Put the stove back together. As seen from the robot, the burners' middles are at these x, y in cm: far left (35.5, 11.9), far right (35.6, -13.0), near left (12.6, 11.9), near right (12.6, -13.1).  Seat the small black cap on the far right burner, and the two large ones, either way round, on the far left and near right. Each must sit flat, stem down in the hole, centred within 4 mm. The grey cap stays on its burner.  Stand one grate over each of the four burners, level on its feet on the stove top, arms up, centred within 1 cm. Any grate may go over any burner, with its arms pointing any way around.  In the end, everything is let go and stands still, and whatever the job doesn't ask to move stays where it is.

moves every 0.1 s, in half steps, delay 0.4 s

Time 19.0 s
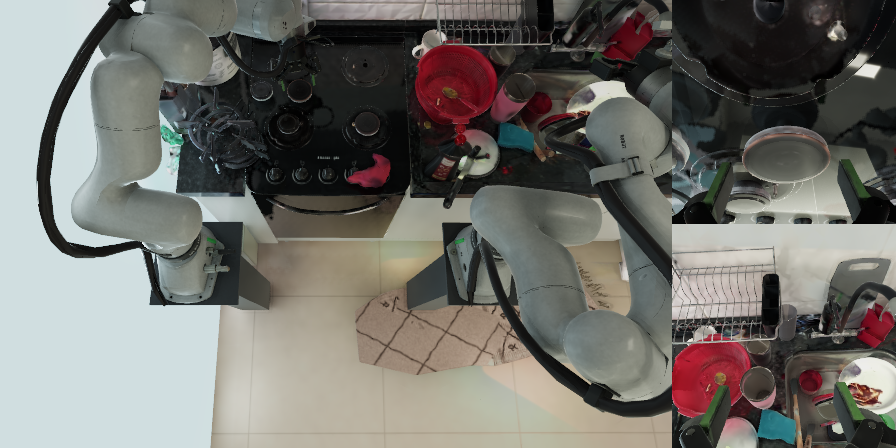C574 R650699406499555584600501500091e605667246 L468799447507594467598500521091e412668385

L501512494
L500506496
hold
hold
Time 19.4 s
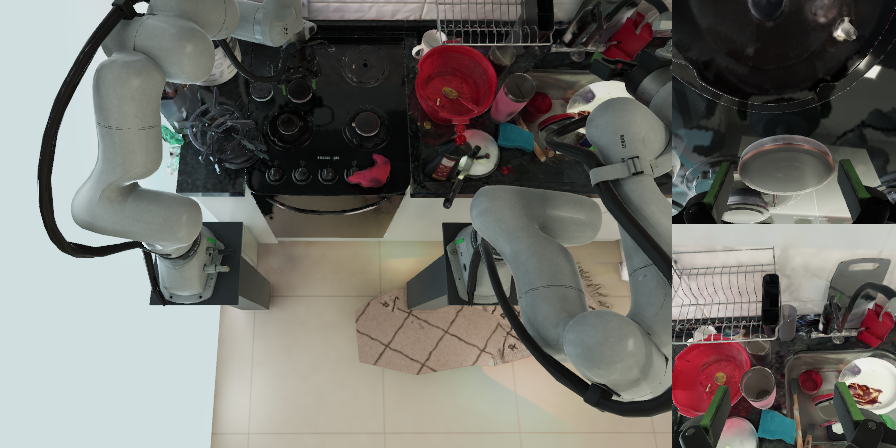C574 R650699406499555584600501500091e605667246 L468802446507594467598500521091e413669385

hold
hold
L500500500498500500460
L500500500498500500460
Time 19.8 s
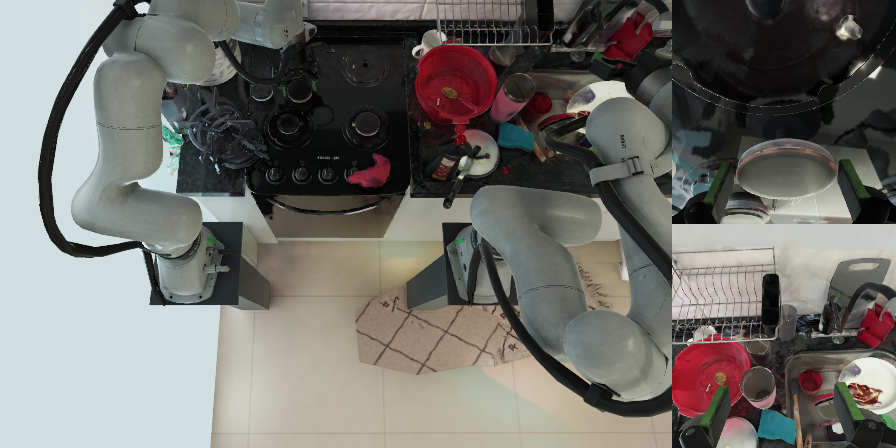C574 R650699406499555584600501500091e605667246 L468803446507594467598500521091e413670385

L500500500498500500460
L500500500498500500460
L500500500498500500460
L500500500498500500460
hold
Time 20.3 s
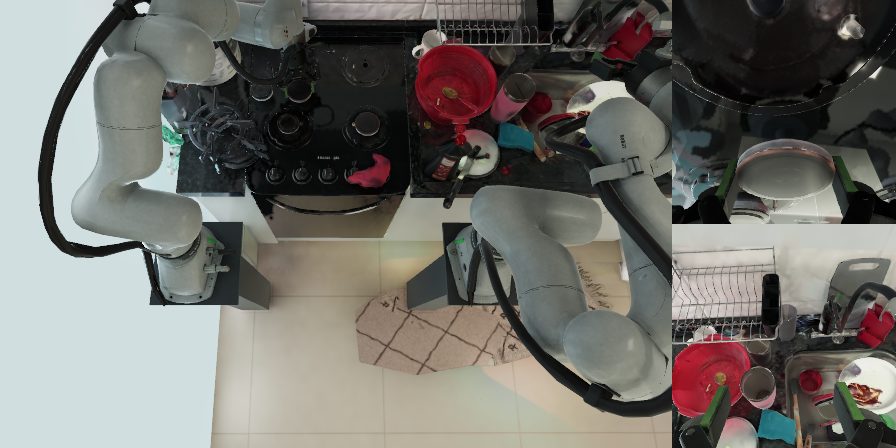C574 R650699406499555584600501500091e605667246 L468803445507594467598500521080e413670385

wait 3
L500482500
L500466500
L502436504
L502408504
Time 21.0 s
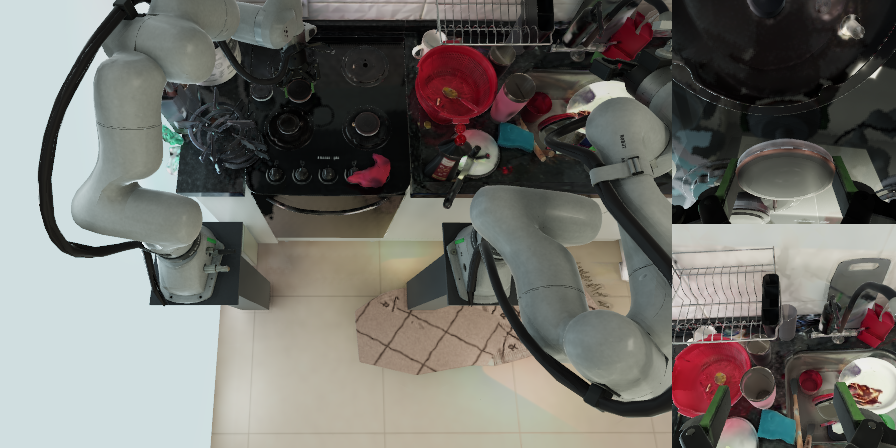C574 R650699406499555584600501500091e605667246 L468803445507594467598500521080e413670385

L499400512500512498490
L496402518500524496490
L494428523497548494490
L492454525497568494490
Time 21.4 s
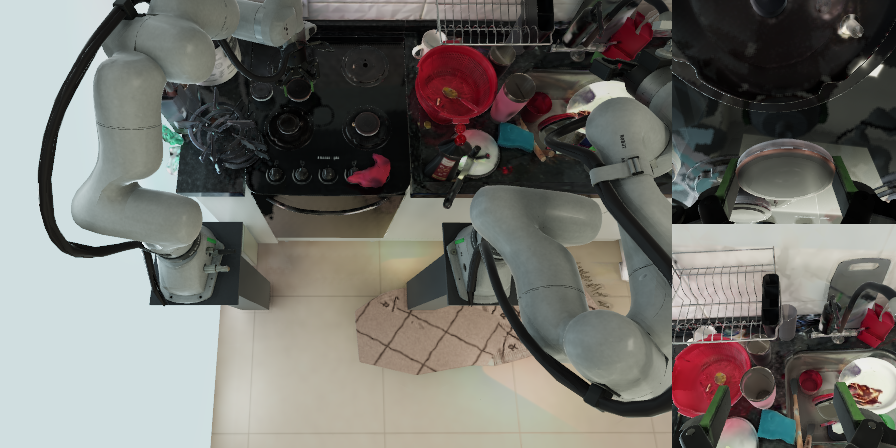C574 R650699406499555584600501500091e605667246 L468801446506594466598501521080e413669385

L493476531495580492490
L498490538495584492490
L500500546493586491490
L499502550493586491490
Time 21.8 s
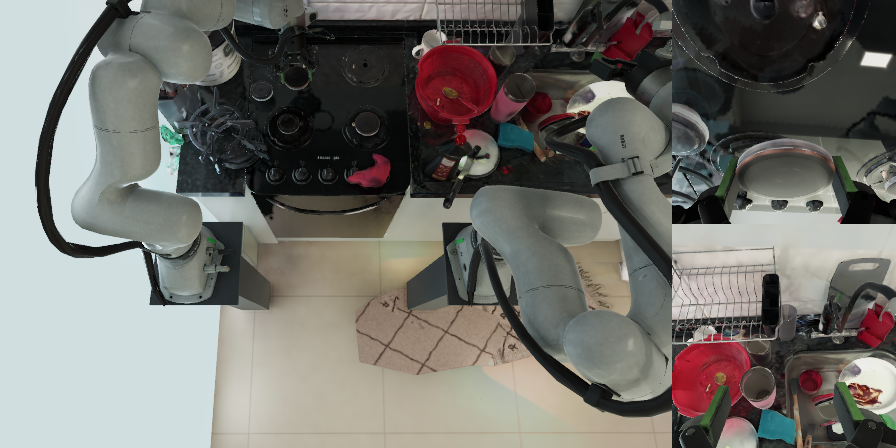C574 R650699406499555584600501500091e605667246 L466790449501594465600502508080e413666383

L499502552493588491490
L499500554493588493490
L499498554493588493490
L501496554493588493490
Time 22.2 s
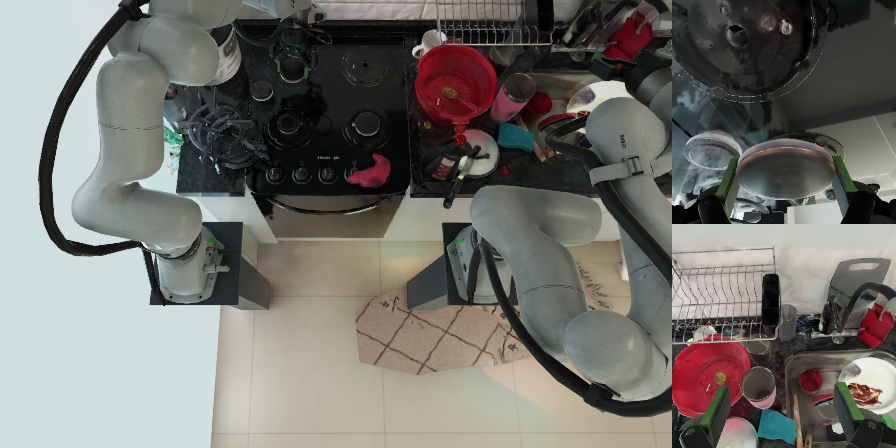C574 R650699406499555584600501500091e605667246 L463788453488593465595500467080e415671385

L499496552491588491490
L499496550491588493490
L496496547491588493490
L498496544491588493490
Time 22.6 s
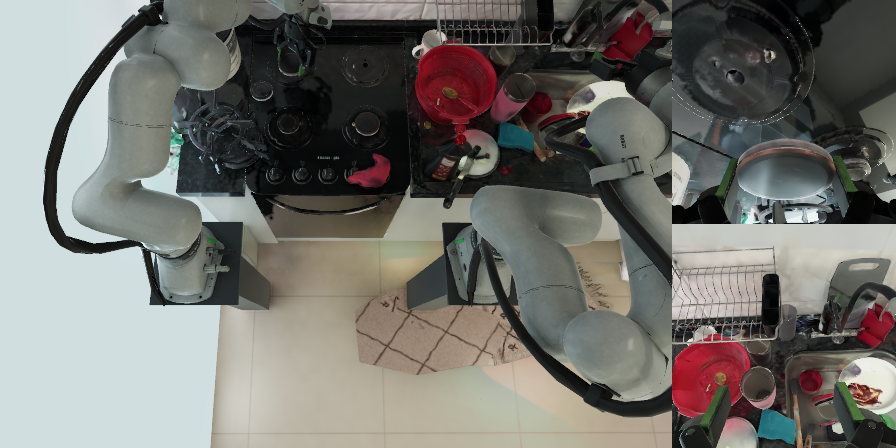C574 R650699406499555584600501500091e605667246 L461788460475592471572498431080e419678387

L502498538491588493490
L507502533493586491490
L507514533495572490490
L503524530495558492490
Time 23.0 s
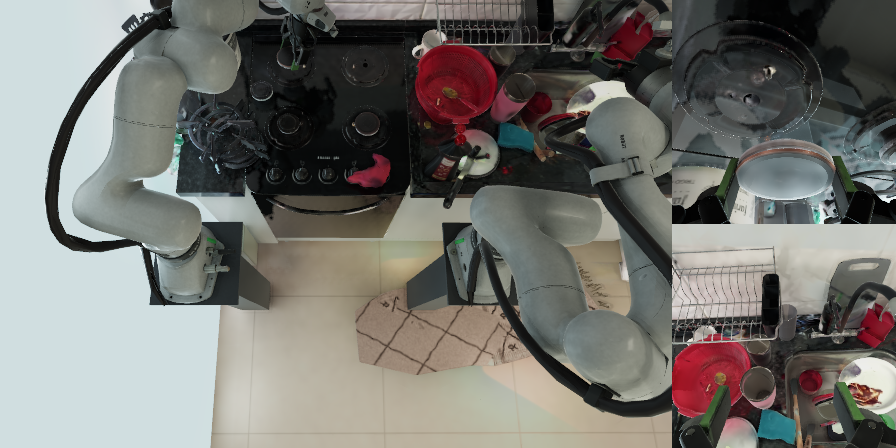C574 R650699406499555584600501500091e605667246 L459789467465592480537494407080e421681388

L502536522497538492490
L502546516497524494490
L503538510497514494490
L505524508499510494490
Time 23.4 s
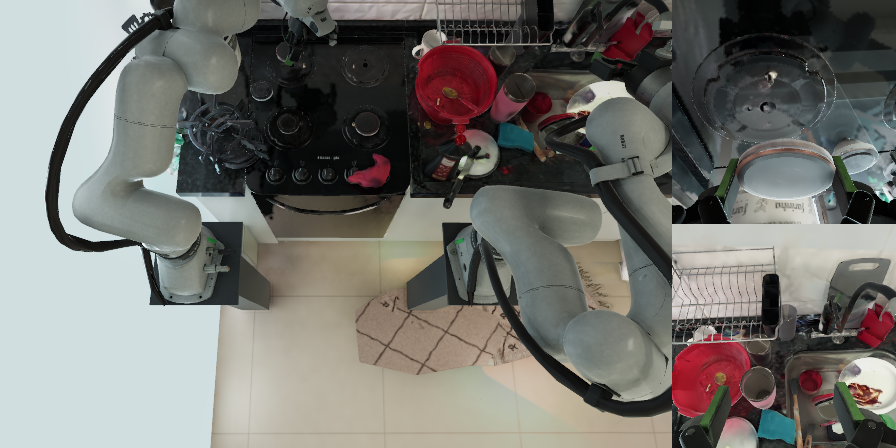C574 R650699406499555584600501500091e605667246 L458790473461592491500490400080e422682388

L507508511501508494490
L507496513501508494490
L507494513501508494490
L507494511501508494490
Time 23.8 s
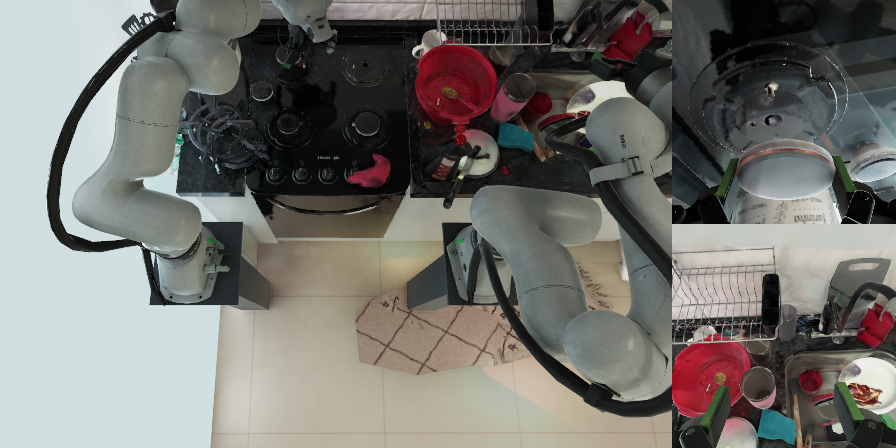C574 R650699406499555584600501500091e605667246 L457796474460592493490489401080e421684389

L505494508500506496490
L504494504
L504496500
L504496498
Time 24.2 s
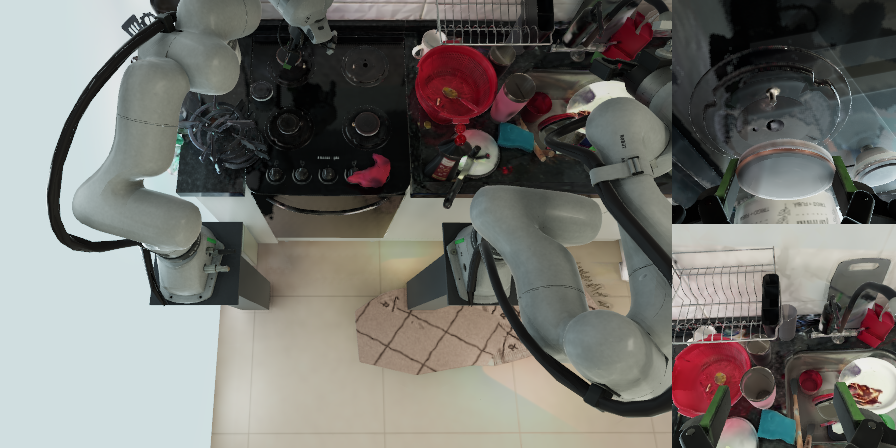C574 R650699406499555584600501500091e605667246 L458797475461592494489489401080e421685389

L504498496
L504498496
L502498496
hold
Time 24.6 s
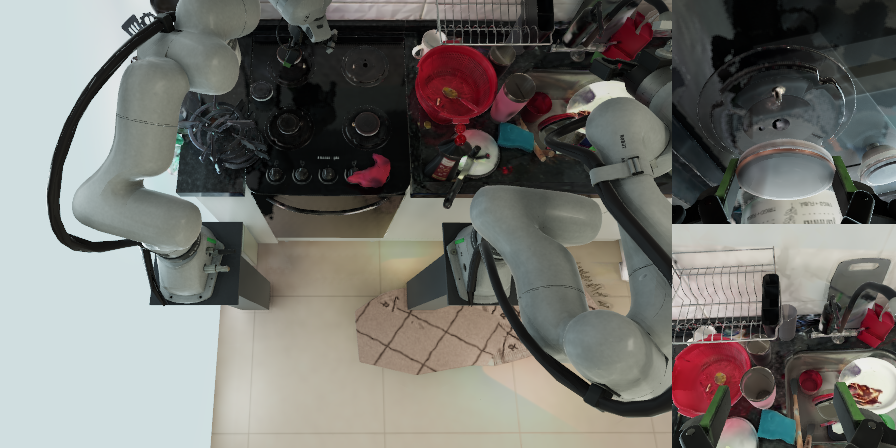C574 R650699406499555584600501500091e605667246 L458796476462592495486489402080e421685389

hold
hold
hold
hold
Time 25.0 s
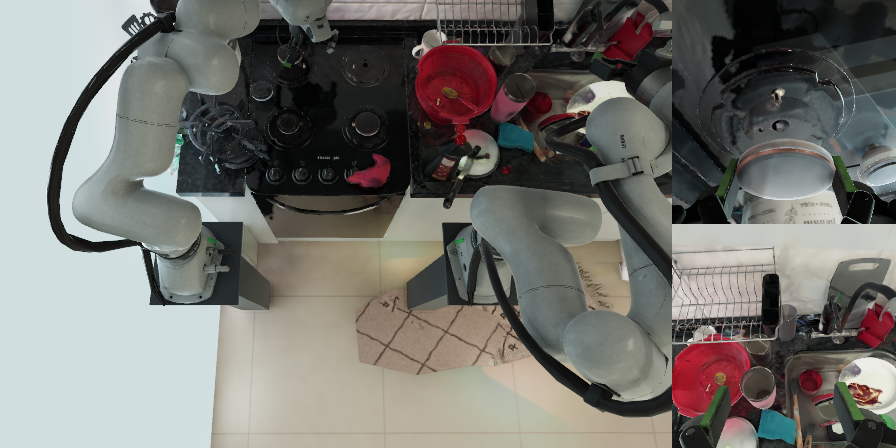C574 R650699406499555584600501500091e605667246 L458796476463593495486489402080e421685389

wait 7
L498512496
L497526494
L497532494
L498538496
L500538502
L501538506
L503536510
L503534514506498497490
L506532520506498499490
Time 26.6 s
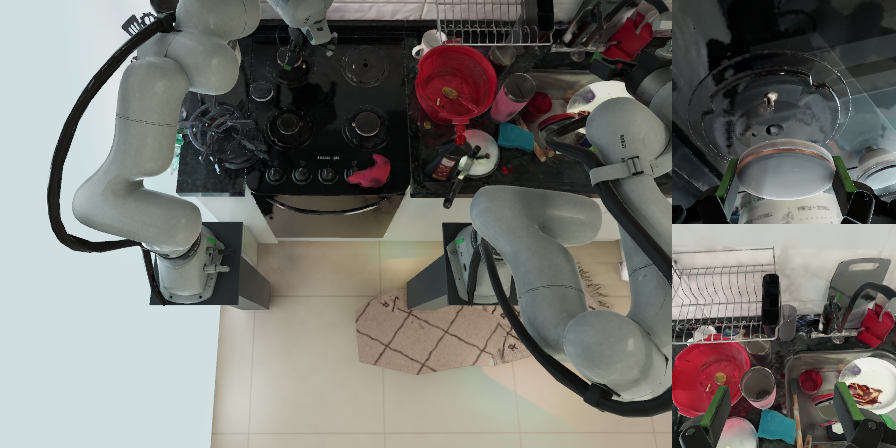C574 R650699406499555584600501500091e605667246 L458798474462592494486487402080e421685390

L506528522506500499490
L506526525506500499490
L507526529508500499490
L507526527512500497490
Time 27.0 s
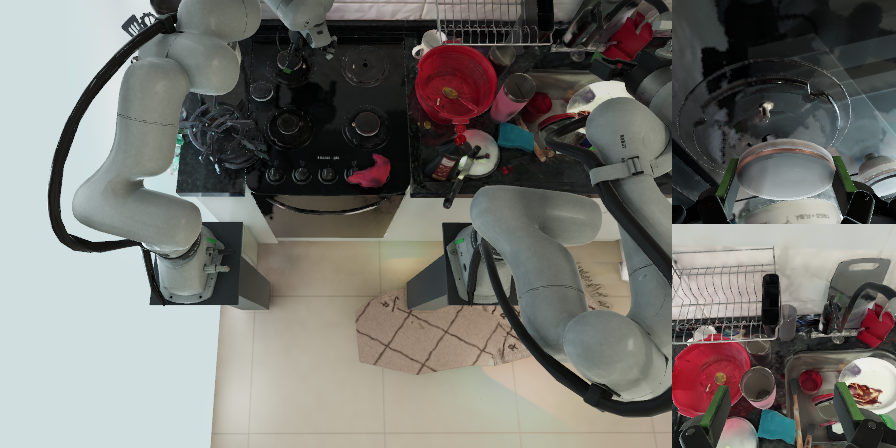C574 R650699406499555584600501500091e605667246 L458801473462592493486487402080e421686390

L506528524514500497490
L504530518516500496490
L501532510518500496490
L498532502518500496490
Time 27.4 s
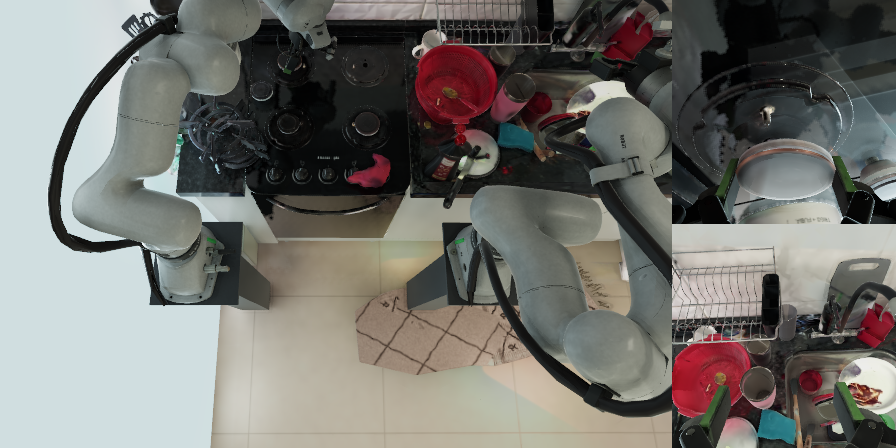C574 R650699406499555584600501500091e605667246 L458802474463593493486487402080e421687390

L495528494516500496490
L496516496514500497490
L496512496510500499490
L496512498508500499490
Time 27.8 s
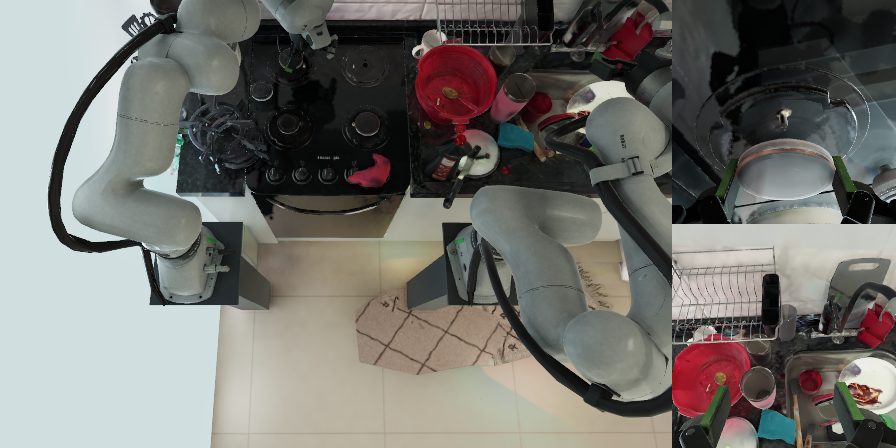C574 R650699406499555584600501500091e605667246 L459803476465594498487493401080e420686390

L496512498
L496510498
L496510498
L496510498
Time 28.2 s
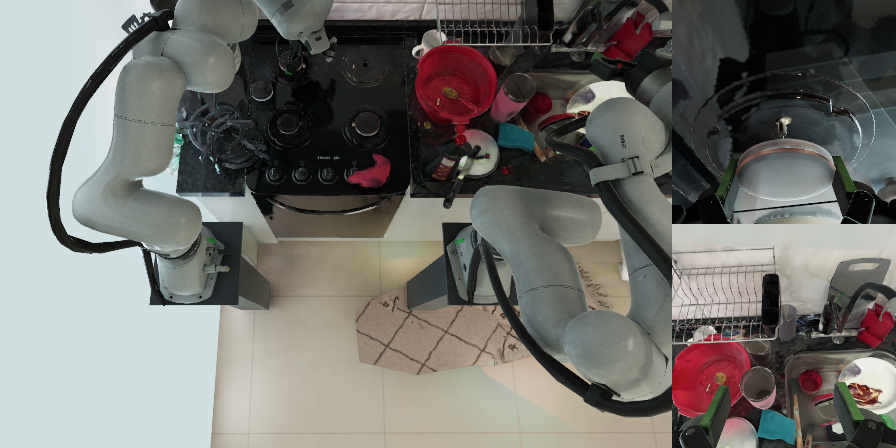C574 R650699406499555584600501500091e605667246 L459805476467594502487498401080e419684390

L498510498
L498510498
L498510498
L498510500
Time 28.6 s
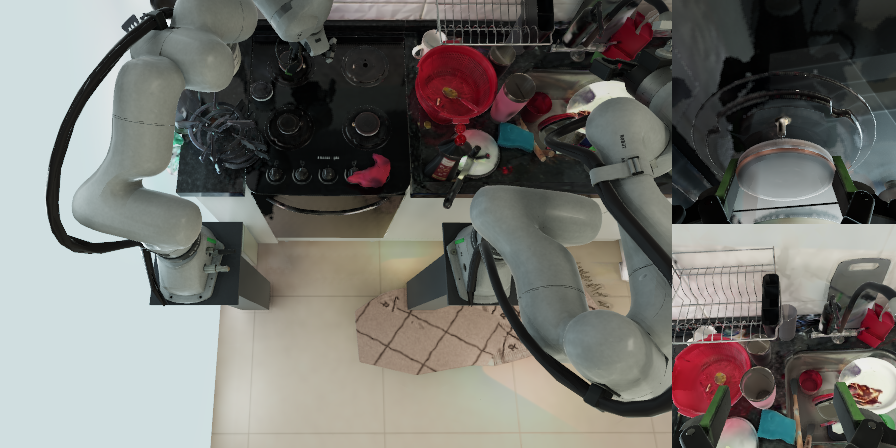C574 R650699406499555584600501500091e605667246 L459805476467594504487500401080e419683389

L500504498
L500500498498500500490
L500500498498500500514
L500500498498500500512
L500500498498500500512
L500498500500500498506
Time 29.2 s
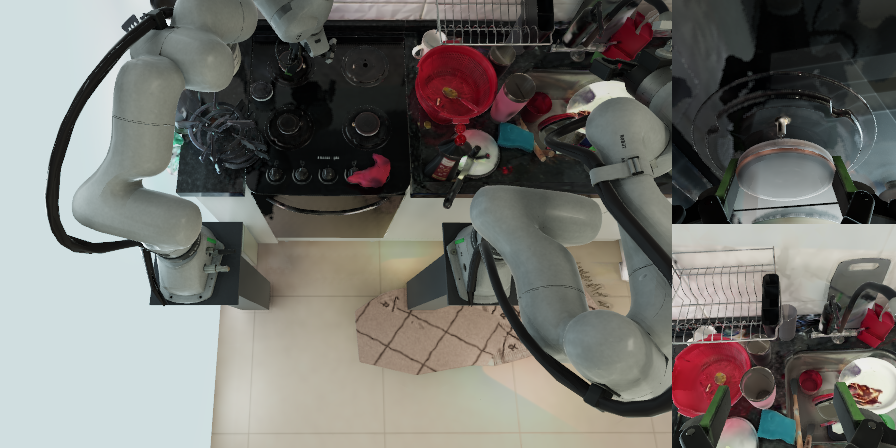C574 R650699406499555584600501500091e605667246 L459805476467594505487500401080e419682389

L505494506
L505492508
L505492506
L503494506
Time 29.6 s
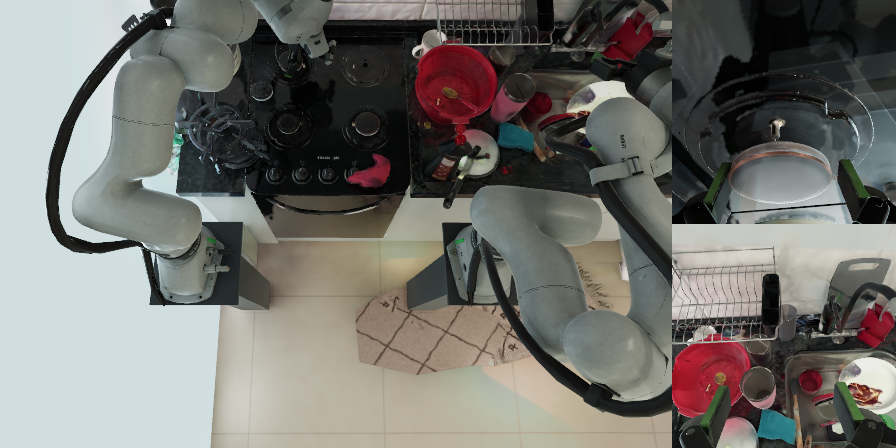C574 R650699406499555584600501500091e605667246 L458806475467594504486500401091e419682389

L502496504
hold
hold
L506478497
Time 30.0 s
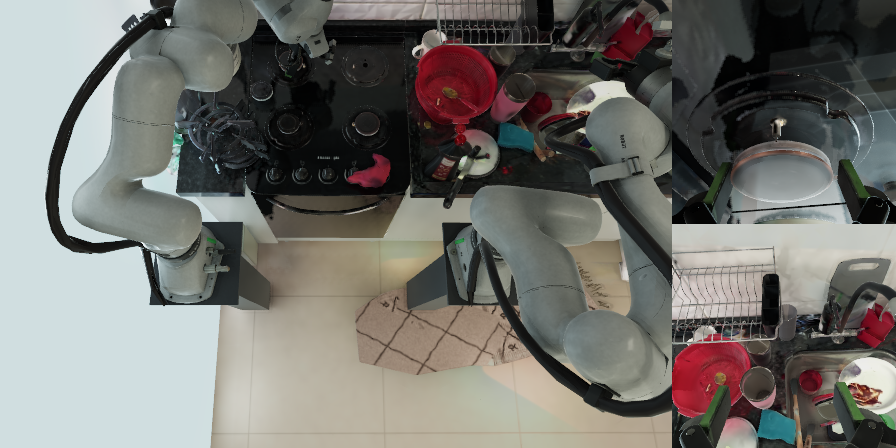C574 R650699406499555584600501500091e605667246 L458805475467594505486500401091e419682389

L508454497
L500424480498500500493
L490400457498500502493
L459402407494500505495
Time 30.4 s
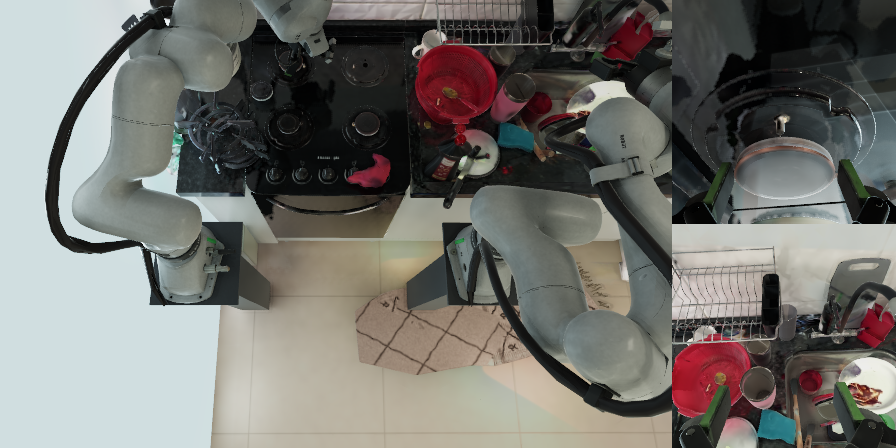C574 R650699406499555584600501500091e605667246 L458805476468594505487501401091e419681389

L431410366495498507500
L412428342495496507500
L408440336496496504500
L414474358
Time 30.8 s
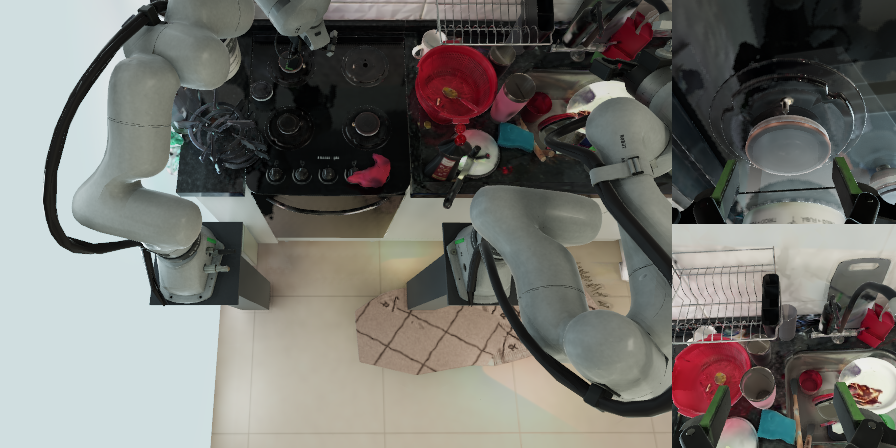C574 R650699406499555584600501500091e605667246 L460796475469595506488502401084e417675386

L422504383
L442530421
L457544454
L476534480
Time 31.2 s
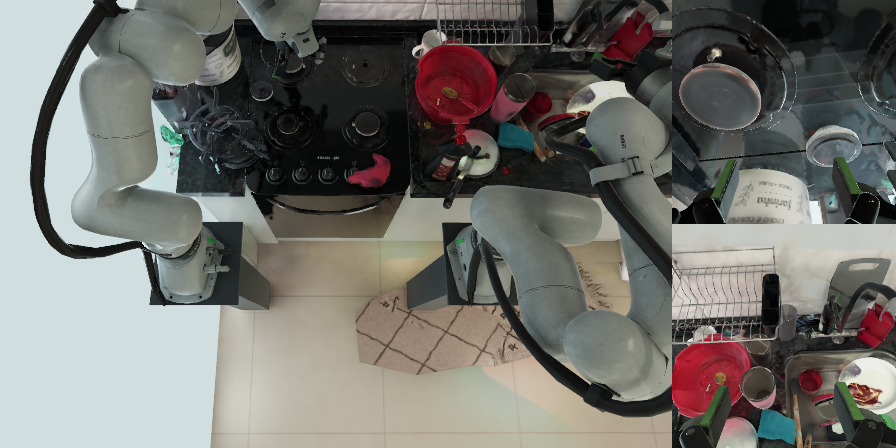C574 R650699406499555584600501500091e605667246 L449786458467594503489499401084e412658378

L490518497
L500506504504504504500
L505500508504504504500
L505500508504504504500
